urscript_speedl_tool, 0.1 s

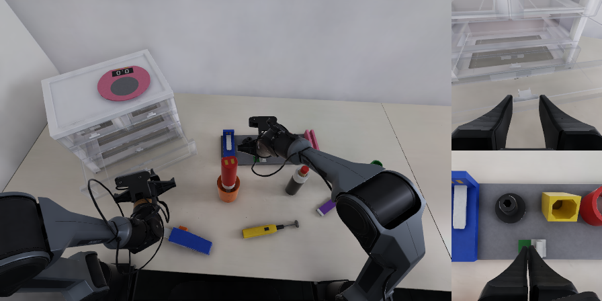R 120 633 395, 0 91 42, 100 0 1, 0. L -237 604 288, -28 44 85, 95 1 31, 31. Camera 709, 1 85 53, 100 -1 0

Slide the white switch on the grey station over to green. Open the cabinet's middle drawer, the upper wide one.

speedl(in_tool([0.000, 0.000, 0.000, 0.00, 0.00, 0.00]), a=5) # right
rq_move(255) # right
speedl(in_tool([-0.001, -0.005, -0.001, 0.00, 0.00, 0.00]), a=5) # left
rq_move(130) # left
